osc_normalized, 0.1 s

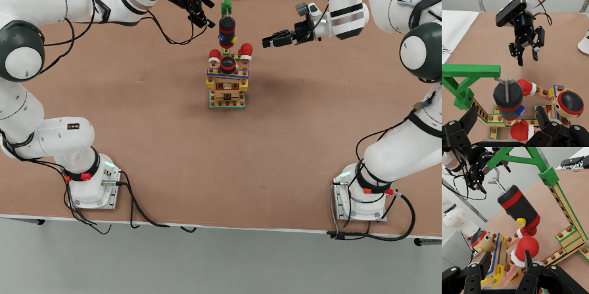R 456 -129 257, -13 95 -30, 80 -8 -60, 55. L 490 64 344, 6 -72 -69, -100 -7 -1, 89. Camera -307 -3 1138, 36 2 -93, 5 -100 -1

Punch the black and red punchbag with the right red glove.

[-0.057, -0.011, -0.101, 0.032, 0.168, -0.019, -0.23, 0.000, 0.000, 0.000, 0.000, 0.000, 0.000, -0.99]
